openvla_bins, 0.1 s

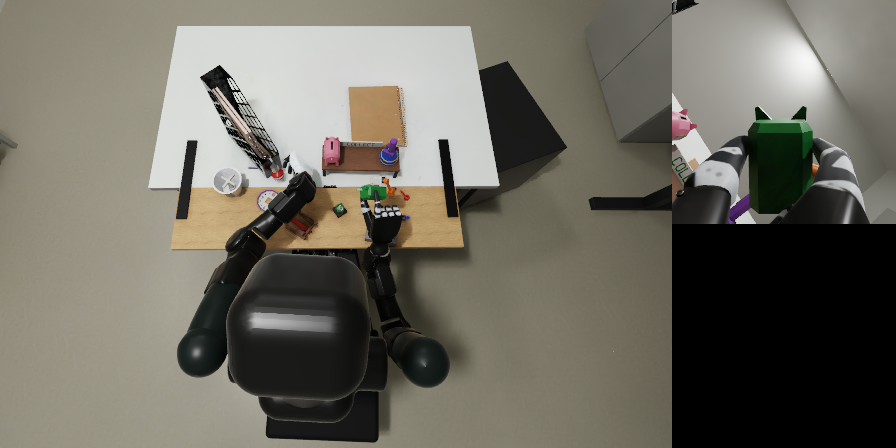R 96 -88 959, -25 -96 -10, 54 -5 -84, 46, tips 9 38 211, 15 96 203, -3 55 138, -25 64 135, -47 75 136. L -142 -158 1193, -26 24 94, 23 -93 30, 37, tips 7 46 188, 16 136 185, 25 88 133, 47 96 126, 69 107 120. Camera 1120, 1 -32 -95

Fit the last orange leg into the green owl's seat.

128 128 128 128 128 128 0 128 128 128 128 128 128 128 128 128 128 128 128 128 128 128 129 129 130 128 128 128 91 128 128 128 128 128 128 128 128 128 128 128 128 128 128 128
